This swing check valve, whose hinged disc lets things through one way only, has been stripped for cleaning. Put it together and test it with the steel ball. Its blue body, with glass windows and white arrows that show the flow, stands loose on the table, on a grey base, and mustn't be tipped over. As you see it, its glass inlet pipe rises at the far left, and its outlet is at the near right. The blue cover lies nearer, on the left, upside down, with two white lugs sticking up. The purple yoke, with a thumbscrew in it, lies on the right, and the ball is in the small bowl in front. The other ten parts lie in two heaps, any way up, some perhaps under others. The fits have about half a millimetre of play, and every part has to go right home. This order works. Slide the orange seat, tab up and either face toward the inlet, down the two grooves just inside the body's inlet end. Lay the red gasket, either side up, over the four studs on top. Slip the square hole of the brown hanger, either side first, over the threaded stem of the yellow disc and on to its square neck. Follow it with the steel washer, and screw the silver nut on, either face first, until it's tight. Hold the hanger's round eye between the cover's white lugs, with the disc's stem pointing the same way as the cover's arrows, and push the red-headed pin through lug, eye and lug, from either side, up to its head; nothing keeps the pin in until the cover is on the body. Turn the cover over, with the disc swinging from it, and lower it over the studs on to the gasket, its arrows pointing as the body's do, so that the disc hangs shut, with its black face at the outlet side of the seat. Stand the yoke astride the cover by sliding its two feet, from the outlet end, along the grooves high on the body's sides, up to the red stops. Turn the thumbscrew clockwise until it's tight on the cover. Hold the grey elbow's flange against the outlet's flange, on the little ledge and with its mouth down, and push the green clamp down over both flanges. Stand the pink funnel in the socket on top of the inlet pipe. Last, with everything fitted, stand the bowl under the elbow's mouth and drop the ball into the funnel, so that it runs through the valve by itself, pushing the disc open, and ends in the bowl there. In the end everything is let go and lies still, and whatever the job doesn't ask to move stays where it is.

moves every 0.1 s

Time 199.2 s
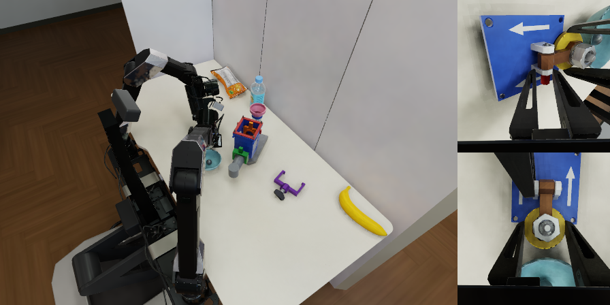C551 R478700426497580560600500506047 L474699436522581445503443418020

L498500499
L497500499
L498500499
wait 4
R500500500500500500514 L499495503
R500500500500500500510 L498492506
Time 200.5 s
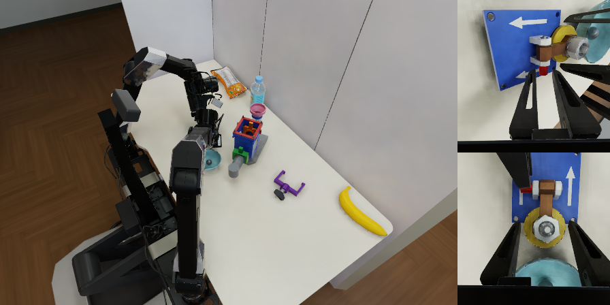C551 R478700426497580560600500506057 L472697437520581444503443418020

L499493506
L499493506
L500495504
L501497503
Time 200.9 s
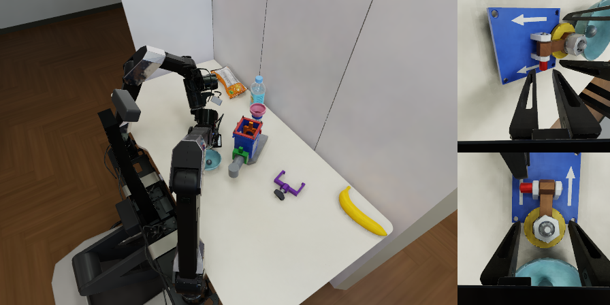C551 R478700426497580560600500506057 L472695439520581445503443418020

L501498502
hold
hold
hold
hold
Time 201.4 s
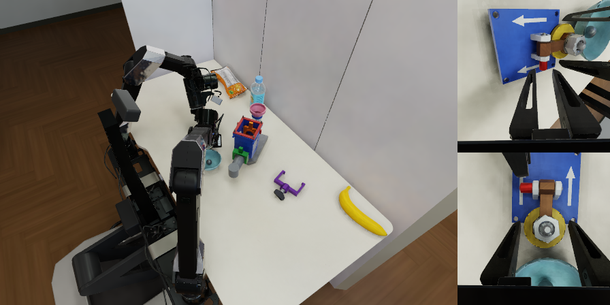C551 R478700426497580560600500506057 L472694439521581445503443418020

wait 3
R501495495 L496491506503499498500
R503490491499501501500 L492482511506499497500
R502487489 L490476511512499495500
R501485491 L490476508516499493500
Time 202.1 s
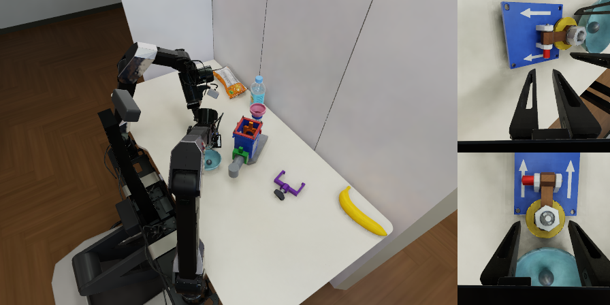C551 R478698423497580559600500506057 L469689443525586455503453412020

R501491495 L489477505516499492500
R501496498 L490477503516498491500
L490478504516497490500
L490478504516497489500
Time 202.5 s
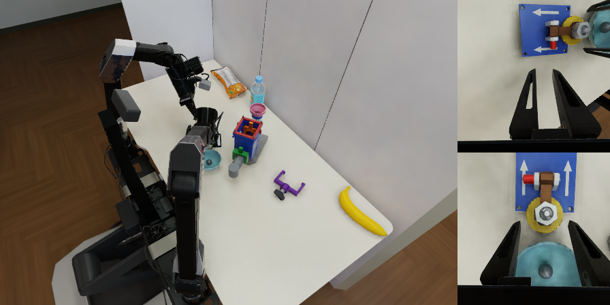C551 R478696422497580560600500506057 L466681447536590477502474403020

L490477504515495489500
L491477503513495489500
L493484501508498492500
L494487500506498494500
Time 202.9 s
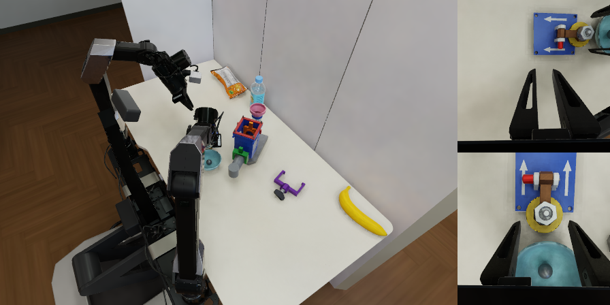C551 R478696422496580560600500506057 L463674449547588493506489401020

L495489502506497494500
L496490501505498494500
L496491501504498495500
L497494500503498497500
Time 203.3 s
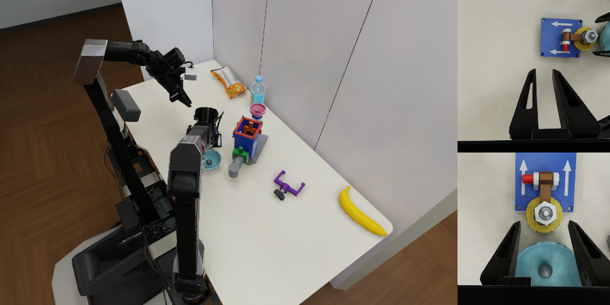C551 R478696422496580560600500506057 L461670450553585501509496401020

L497494500503498497500
L497494501503498497500
L496493501503498496500
L497494500502499496500
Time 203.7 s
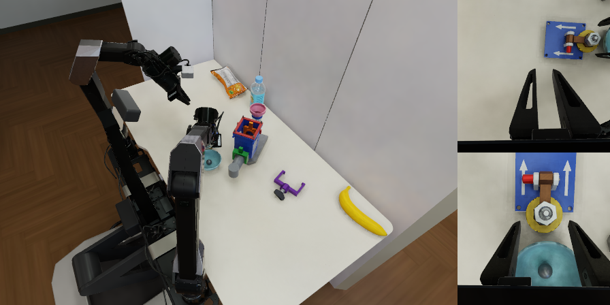C551 R478696422496580560600500506057 L460668451556583506512499401020

L498496499
hold
hold
hold
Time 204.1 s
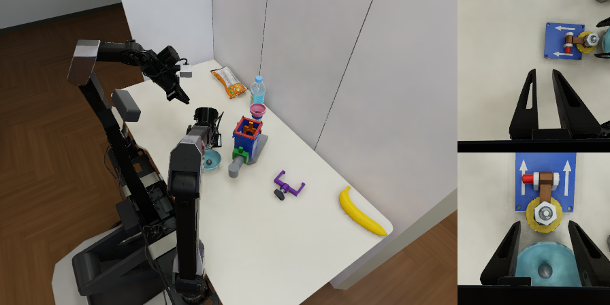C551 R478696422496580560600500506057 L460667451557582506512499401020

R500503504504500500537
R501505508507501500537
R499508507506501500522
R497508507506501500500
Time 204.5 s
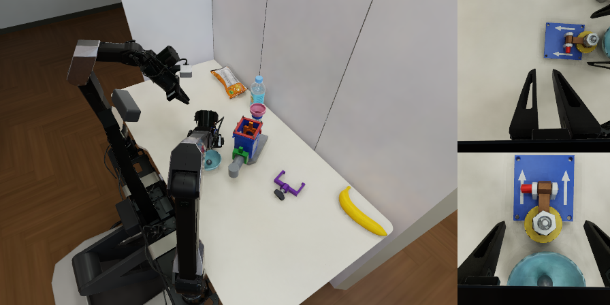C551 R478697425497575567600500505093 L460667450557582506512499401020

R497508508506501500500
R499509507506501500500
R499508507506501500500
R498510507505501500500
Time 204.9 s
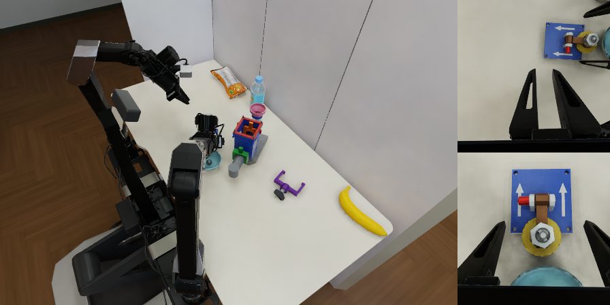C551 R478699429498567574600500503093 L460667450557582506512499401020

R498510507504500500500
R498509506503500500500
R498508505
R498507505
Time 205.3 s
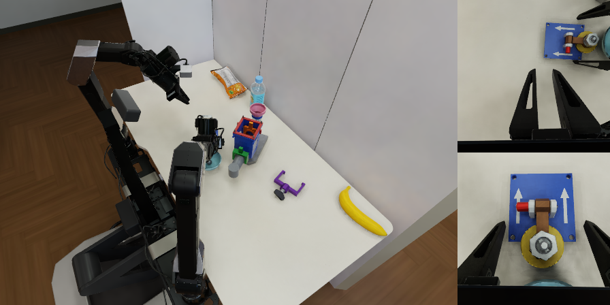C551 R478701431498565576600500503093 L460667450557582506512499401020

R498506506
R498505507501500500500
R498504506
R499503502
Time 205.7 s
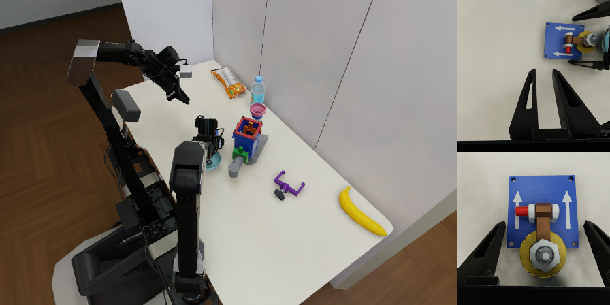C551 R478703433498564577600500503093 L460667450557582506512499401020

R499501501
hold
hold
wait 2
R499501500500500500460
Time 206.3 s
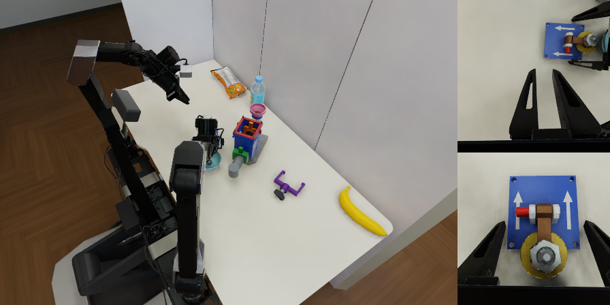C551 R478703433498564577600500503086 L460667450557582506512499401020

R499501500500500500460
R500501500500500500460
R500500500500500500460
R500500500500500500460
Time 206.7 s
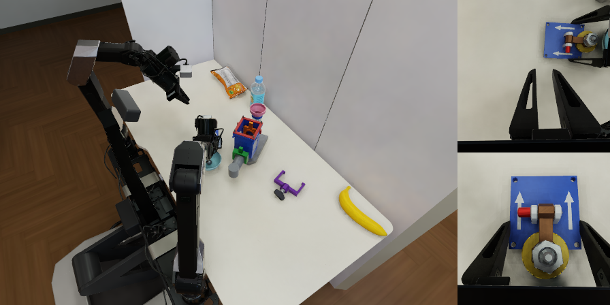C551 R478703433498564577600500503080 L460667450557582506512499401020

hold
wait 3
R501488505504501500490 L500500500500500500538
R501475511508501500490 L500500500500500500538
R503464514513501500490 L500500500500500500523
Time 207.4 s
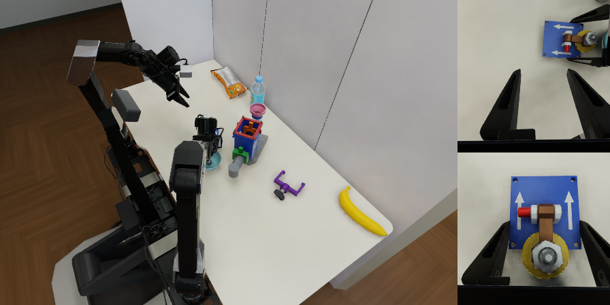C551 R478701435499561579600500502080 L460667450557582506512499401055

R504453517517502500490 L500500500500500500505
R505454514515502500490
R505454511515501500490
R505452509516502500490
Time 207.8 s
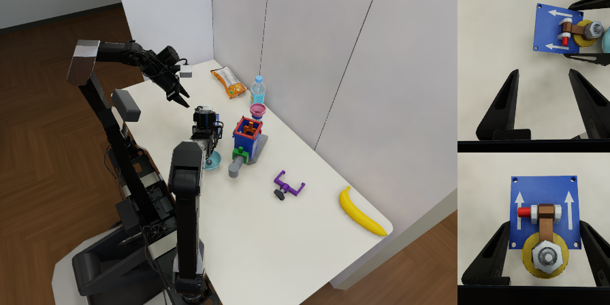C551 R479688440500547588600500500080 L460667450557582506512499401058

R506453508515502500490
R507452505515502500490 L503496499498498498500
R509450503515502500490 L505492498496496496500
R508451501515502500490 L505491498496496496500
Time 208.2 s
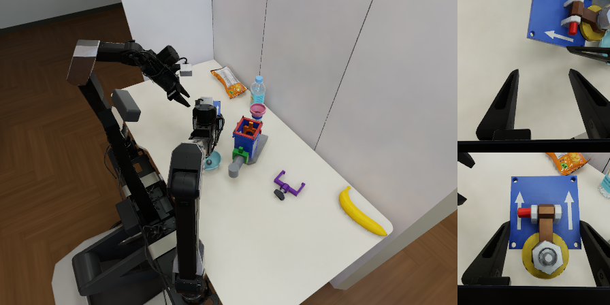C551 R481674441502533594600501498080 L461666450559581506516496401058

R510451498515503500490 L510493498494495494500
R512451495515503500490 L514495497491493493500
R512456493514503499490 L513498498492493494500
R514457489514503499490 L514499498492494495500
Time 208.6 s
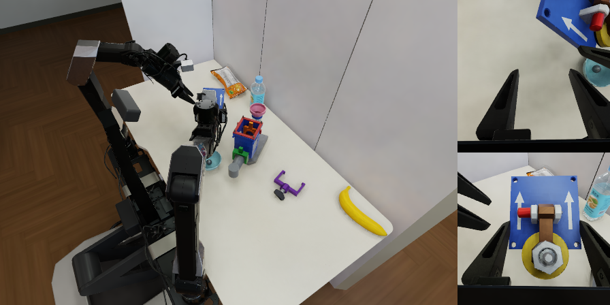C551 R484661440505517598600502494080 L466663449566575504525483405058

R516458485514504499490 L515499497491494494500
R517460485513504499490 L515500498492495494500
R520465479513504499490 L514501497491495495500
R523470474514504499490 L516500497490494495500
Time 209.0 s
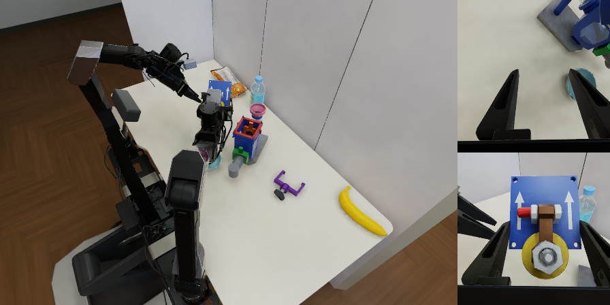C551 R491650434510503599599502489080 L471662448573568500531468411058

R522476474512504498490 L514500498491495495500
R519482471513504497490 L516500497490495494500
R518486466515504496490 L518500497487493493500
R513491475511503497490 L512501498492496496500
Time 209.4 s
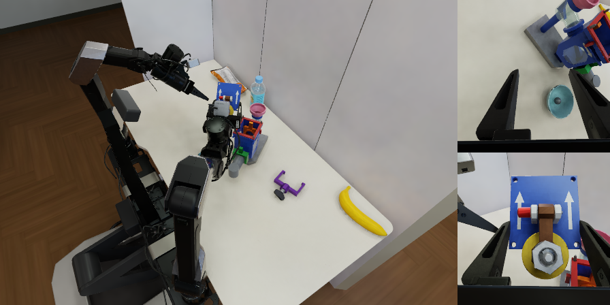C551 R499647424516487598599501484080 L477661447579561497534451420058

R506492482508501498490 L512502497491496496500
R502489483510500497490 L517498495486494493500
R502489487508500498490 L518499495485495493500
R502491493504501499490 L517500495485495493500
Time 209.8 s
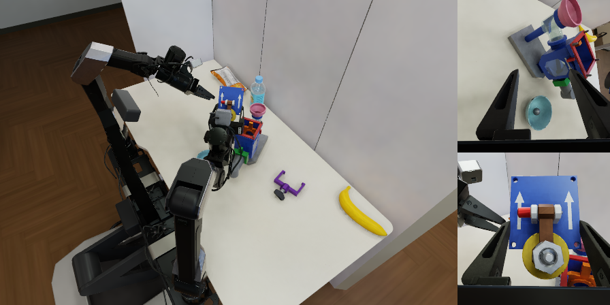C551 R500646420516479597599501484080 L483659446585552493534436432058

R500492497 L516500496484495493500
R500491497 L515499494484496493500
R500490497 L514499495484497494500
R500490497 L513499494484498494500
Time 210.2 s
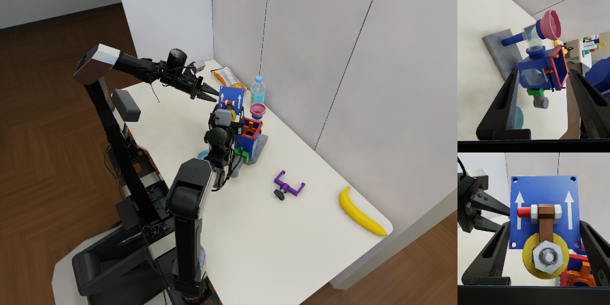C551 R500646419516479597599501484080 L489657443591539487529416455058

R499491498 L512499495483498494500
R500493499 L511498494483498494500
R500496499 L509498494483499494500
L508498493483500494500
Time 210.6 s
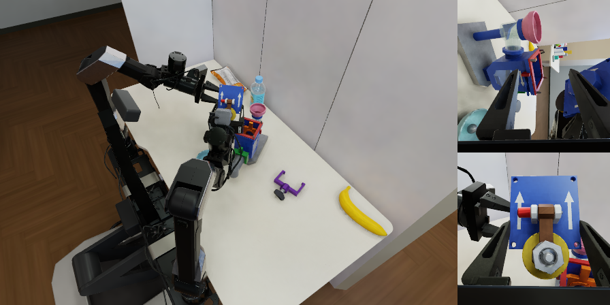C551 R500644419516477596599501484080 L493654441595525481521404479058

L507499493483500495500
L506498492483501496500
L504497492483502496500
L503497492483503495500
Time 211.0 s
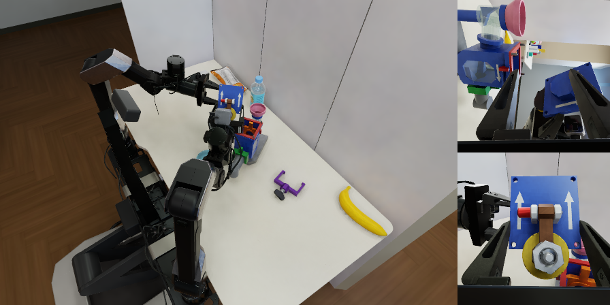C551 R500644419516477596599501484080 L495652438596513476514401502058

L502497492483503496500
L502498492483504497500
L500497491483505497500
L499498491483505497500
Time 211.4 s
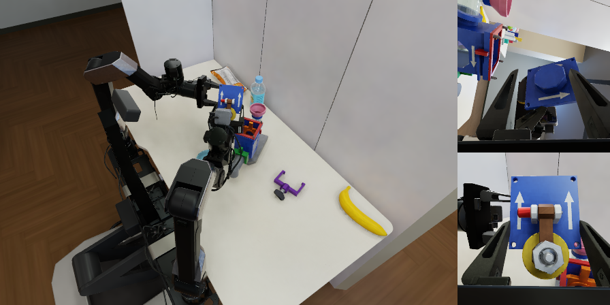C551 R500644419516477596599501484080 L494648434595498468508405530058

L498497490483506497500
L498497489484507498500
L499497490486506498500
L499498491488505499500
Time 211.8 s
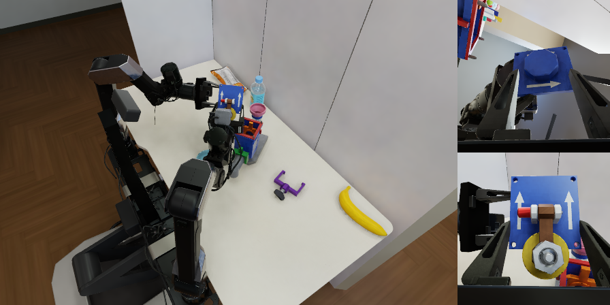C551 R500644419516477596599501484080 L493645430591485462507414551058

L500500493491505499500
L502500494495504500500
L505501495496502500500
L506499495496502500500
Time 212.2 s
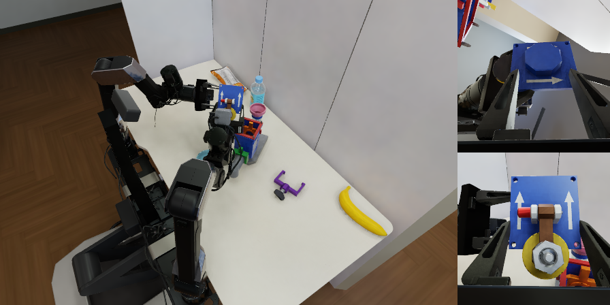C551 R500644419516477596599501484080 L493645428589482459509419557058

L506498495497502500500
L504499497
L503501499
L502502500
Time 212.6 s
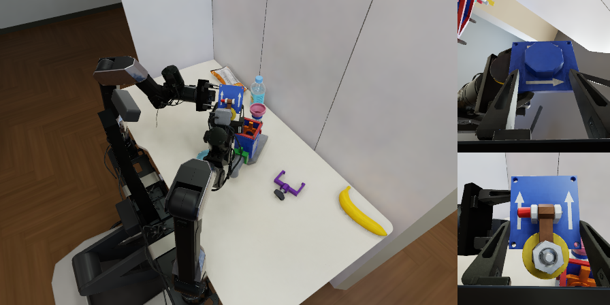C551 R500644419516477596599501484080 L494644427589480458510420559058

L502501500
hold
hold
hold
hold
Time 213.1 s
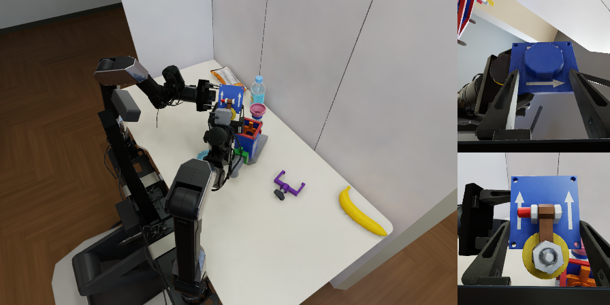C551 R500644419516477596599501484080 L495644427589480458510420559058

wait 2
L506500498
L511500496
L511500496
L510501497
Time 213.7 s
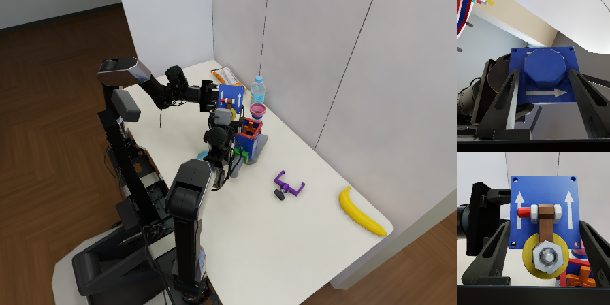C551 R500644419516477596599501484080 L498644425589480458510420559058

L508499497
L507499497
L507499497
L507500497
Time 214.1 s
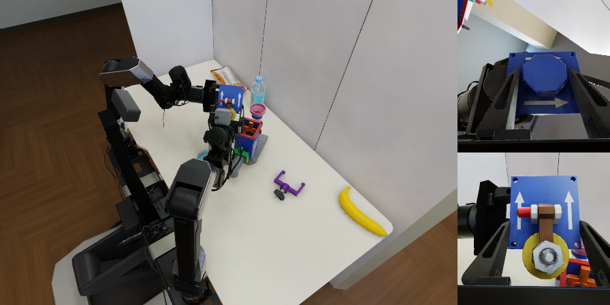C551 R500644419516477596599501484080 L501643424589480458510420560058

L507500496
L504500498
hold
hold
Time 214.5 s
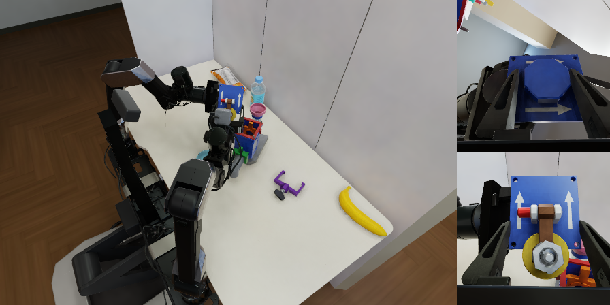C551 R500644419516477596599501484080 L502643424589480458510420560058

hold
L500500500500500500460
L500500500500500500460
L500500500500500500460
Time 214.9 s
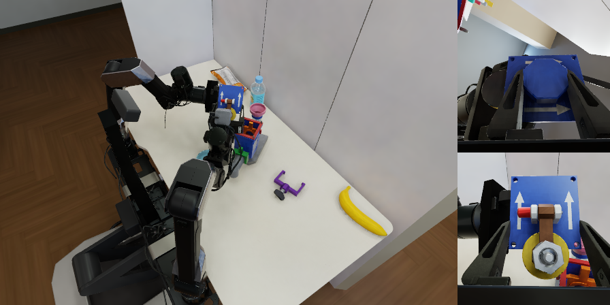C551 R500644419516477596599501484080 L502643424589480459510420560046

L500500500500500500460
L500500500500500500460
hold
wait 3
R500500500500500500514
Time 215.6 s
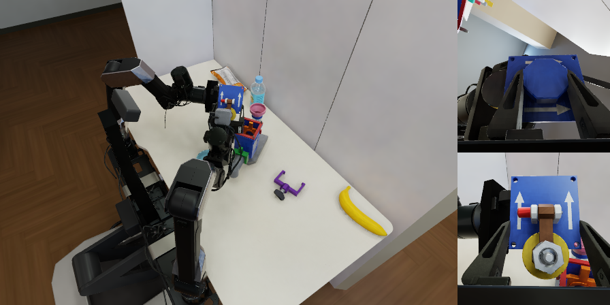C551 R500644419516477596599501484080 L502643424589480459510420560046

R500500500500500500511
R500501500500500500508
R501508502 L499496500
R501508502 L498494500
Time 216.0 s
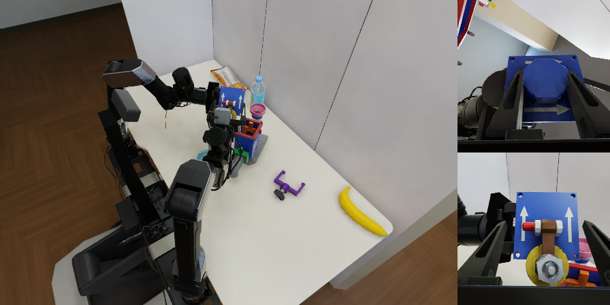C551 R499642418516475595599500484090 L503645424589482459512421560046

R501506502 L498495500
R500505502 L498496500
R500504501 L499497500
L499498500
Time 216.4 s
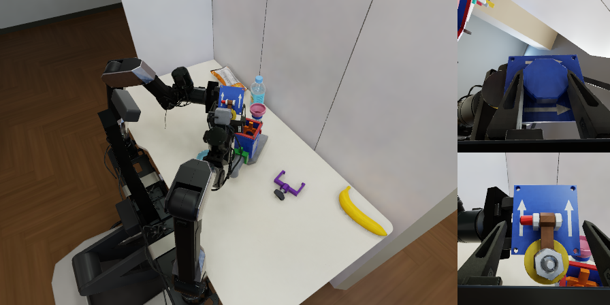C551 R499643418516476596599500484090 L503644424589481459511421560046

hold
hold
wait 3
R498502489 L504500499505499499490
R497504479 L508499499510498498490
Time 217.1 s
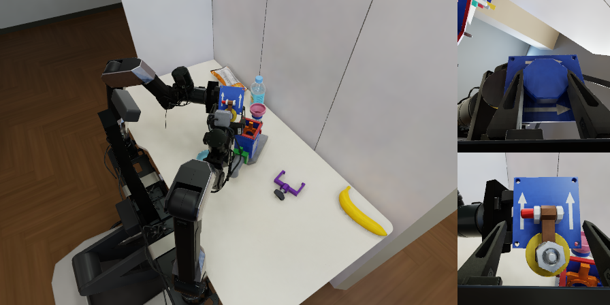C551 R499645417516477596599501484090 L503644424589482459509417555046

R496504471 L513498497513497498490
R496501468 L515499496516497498490
R505498468496497499500 L515500496516498498490
R514492468492494498500 L514500497514498498490
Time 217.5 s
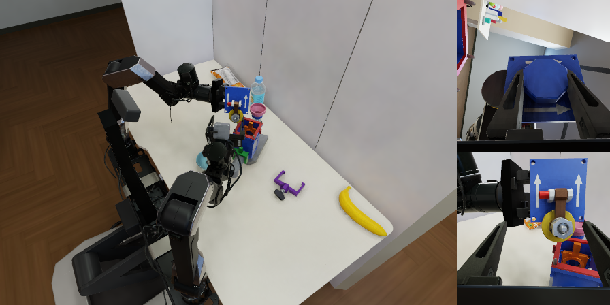C551 R499648405511483598599499488090 L508642423590487458503406535046

R517487474495498498500 L510501498510498499490
R522497484496498499500 L509501497509498499490
R526513491494494499500 L509501497511499499490
R532519493493496500500 L509500497511499499490
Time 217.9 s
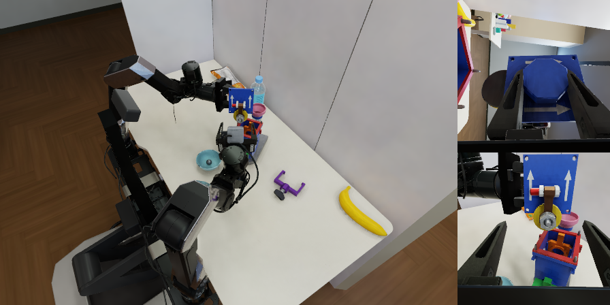C551 R507648399504490599600497496090 L511642422591491459500402520046

R528524495494498501500 L509500497511499499490
R523527495495497501500 L510500496513499498490
R518526496496497501500 L509500497511499498490
R515525495497499502500 L509501497512499499490
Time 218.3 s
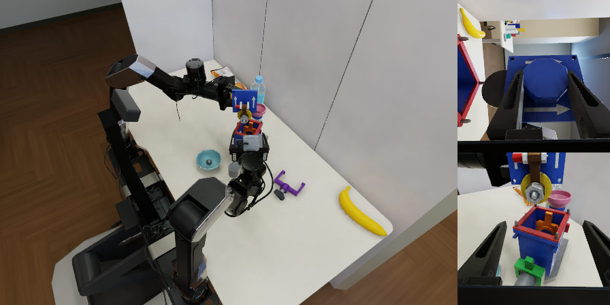C551 R515658397500496600600498500090 L514641421591496459496400502046

R511524495498499501500 L509501496515499498490
R507516497 L509499496516500498490
R504507499 L509499495517500498490
L509498495517500497490
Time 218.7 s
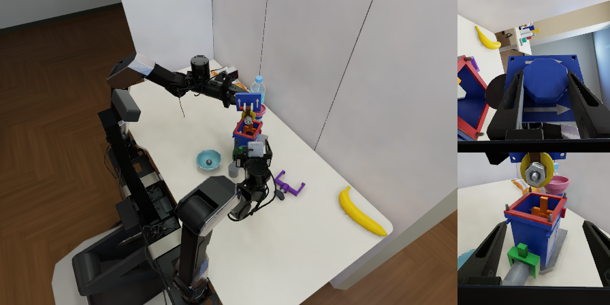C551 R517664397499499600600500501090 L517640420591501459492402479046

R500498499 L508499495517500498490
R499498499 L507500496517500498490
R499498499 L506499495517501498490
L505499495517502498490
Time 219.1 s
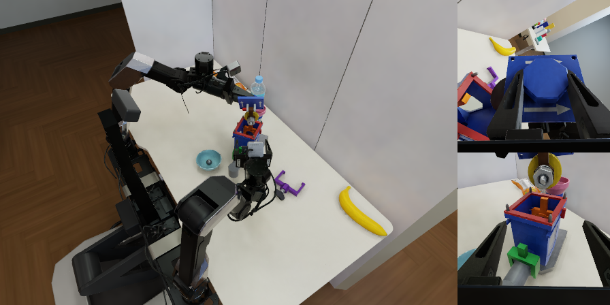C551 R517664397499499600600500501090 L519639418591509460487413452046

L505499495517502498490
L504499495517502498490
L503500495516502498490
L502500495516502498490
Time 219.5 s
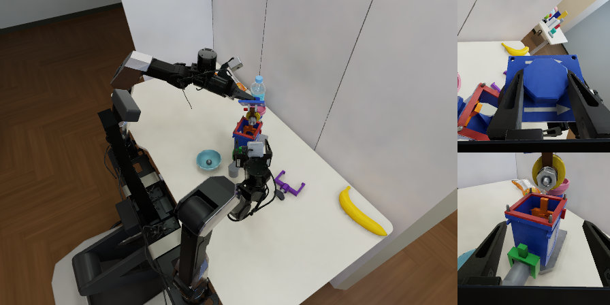C551 R517664397499498600600499501090 L520638417591515460482429432046

L502500495517503498490
L501500495517503497490
L501501496517503497490
L500502495517504498490
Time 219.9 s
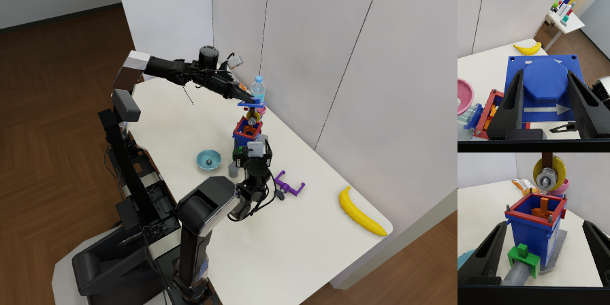C551 R517664397499498600600499501090 L520637416590521461475450417046

L500501495516504499490
L499502496516504498490
L498502496517505498490
L498504496517505498490
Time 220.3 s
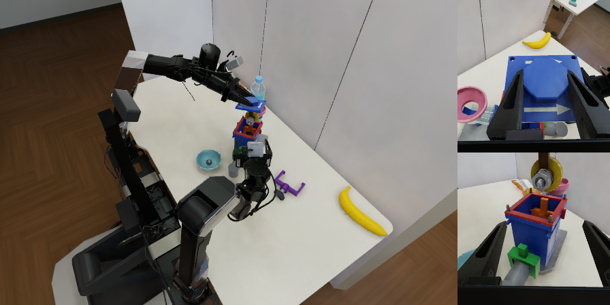C551 R517664397499498600600499501090 L518637414588527461468473409046

L498504496516505498490
L497506496515505499490
L497507496514505499490
L498508497510503499490
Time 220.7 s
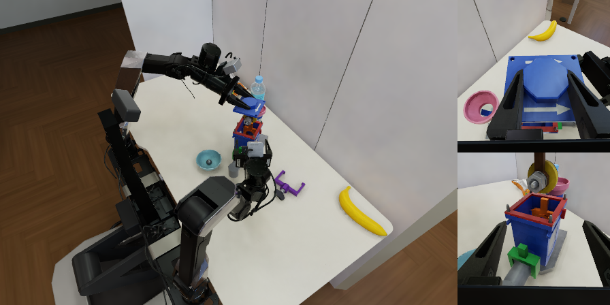C551 R517664397499498600600499501090 L517638413586532461461493408046

L499510498506502500490
L499510498505502500490
L499505498503501499490
hold
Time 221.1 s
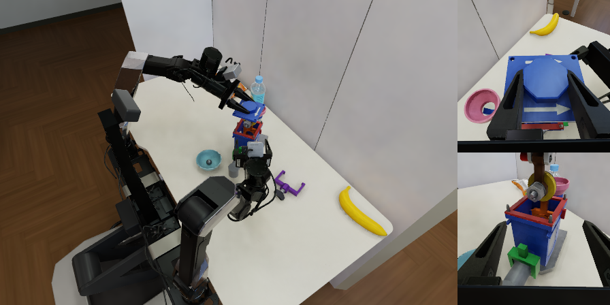C551 R517664397499498600600499501090 L517642413586535462459499409046

hold
hold
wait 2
L500508500
L500518500
